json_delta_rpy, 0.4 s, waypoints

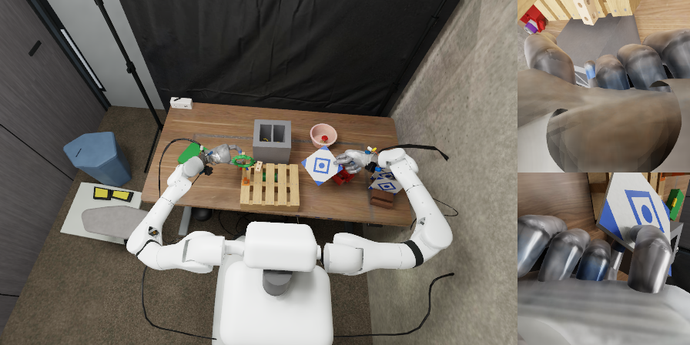R 498 -280 267, -26 90 -35, -52 17 83, 4, tips -43 -162 214, -44 -188 216, -19 -163 136, 2 -167 131, 22 -172 125. L 516 172 232, -10 -77 -63, 97 7 -23, 48, tips -46 135 216, -48 204 219, -11 152 137, 10 155 132, 31 158 127. Camera -179 42 1379, 48 2 -88, 6 -100 1

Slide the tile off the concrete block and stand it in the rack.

{"right": {"position": {"x": -28.7, "y": -44.0, "z": 2.2}, "rotation": {"roll": -10.8, "pitch": -3.3, "yaw": 9.1}, "grip": 0.00, "index": {"index_x": -0.4, "index_y": -0.8, "index_z": 0.4}}, "left": {"position": {"x": -51.5, "y": 6.5, "z": -14.8}, "rotation": {"roll": 0.3, "pitch": -11.1, "yaw": -2.5}, "index": {"index_x": -0.3, "index_y": 0.7, "index_z": 0.0}}}
